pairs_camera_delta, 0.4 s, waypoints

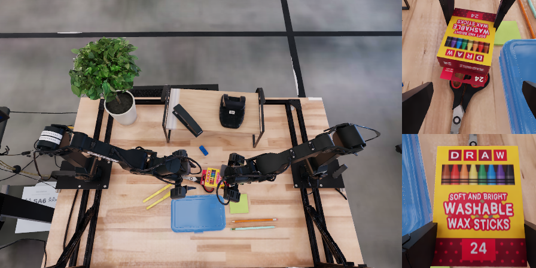R 92 182 977, -50 27 82, 19 -89 41, 64. L -31 167 941, 73 29 62, 1 90 -43, 79. Camera 1051, 1 -42 -91

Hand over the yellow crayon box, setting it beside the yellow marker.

R: position x=-12 y=-1 z=-4 rotation rx=+0.0 ry=-1.6 rz=-2.9 grip=-11 | L: position x=+0 y=+0 z=+0 grip=+1
